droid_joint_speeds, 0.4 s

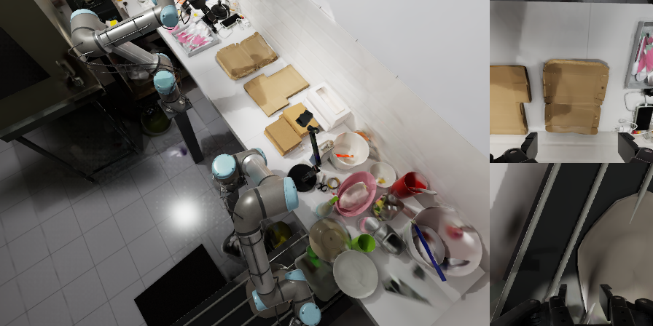R joints -16 -48 86 -128 -90 -129, -61 -1009 120, 0 0 -100, -39 92 0, 40. L joints 73 -126 113 -102 -83 -16, 368 366 550, 44 0 -90, -1 100 -1, 88. Camera -171 -739 1518, 21 31 -93, 83 -56 0

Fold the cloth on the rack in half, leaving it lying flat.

[-0.06, 0.28, -0.07, -0.20, 0.00, -0.02, 0.55, 0.00, 0.00, 0.00, 0.00, 0.00, 0.00, 0.00]
